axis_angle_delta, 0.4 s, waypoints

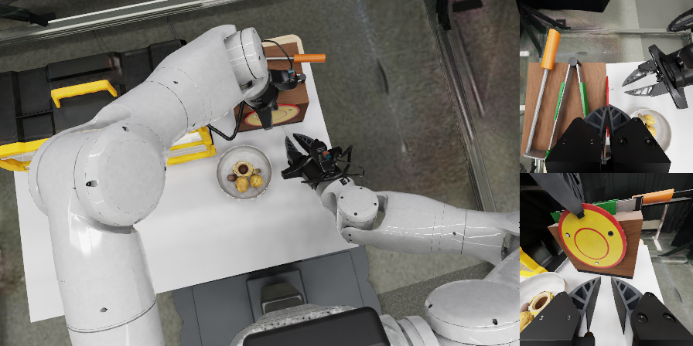R 398 -104 70, 83 28 -48, 23 -96 -16, 18. L 462 -64 164, 0 -28 -96, -100 3 0, 3. Camera 155 31 1025, 19 -4 -98, -21 -98 0

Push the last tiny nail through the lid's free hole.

right position: -0.1 -1.7 -2.6; rotation: -0.82 0.24 0.52 13.2; gripper: 2.5
left position: 0.0 0.0 0.0; gripper: 0.0
